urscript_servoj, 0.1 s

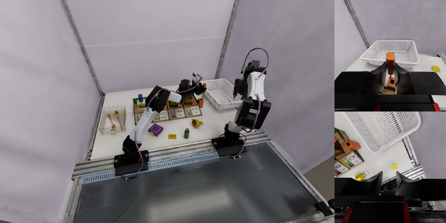R joints -33 56 67 -67 -3 -5, 180 -415 228, 50 -26 -82, -46 -89 0, 44. L joints -51 141 104 47 26 -1, 382 -272 189, 23 -96 15, -97 -25 -7, 20. Camera -432 176 756, 72 -14 -68, -19 -98 0
servoj([-0.5846, 0.9819, 1.1763, -1.1662, -0.0584, -0.0822]) # right
rq_move(130) # right
servoj([-0.8857, 2.4694, 1.8202, 0.8256, 0.4468, -0.0121]) # left
rq_move(198) # left

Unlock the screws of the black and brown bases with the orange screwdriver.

rq_move(129) # right
servoj([-0.8866, 2.4951, 1.8028, 0.8046, 0.4422, -0.0112]) # left
rq_move(255) # left
